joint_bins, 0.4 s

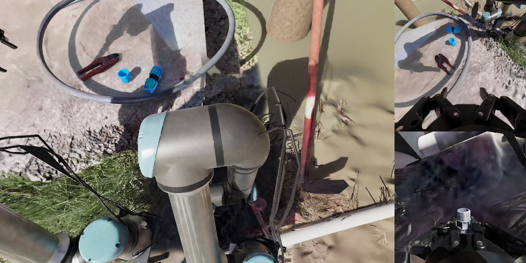R joints 108 -48 146 -180 -89 11, 237 3 12, -13 -2 -99, -12 99 0, 39. L joints 131 -62 49 -72 -110 -48, 471 681 561, 14 -32 -94, -99 -2 -14, 88. Camera 100 -105 1033, 39 18 -90, 20 -97 -11

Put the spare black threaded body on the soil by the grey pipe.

127 128 129 127 129 127 154 128 128 128 128 128 128 255
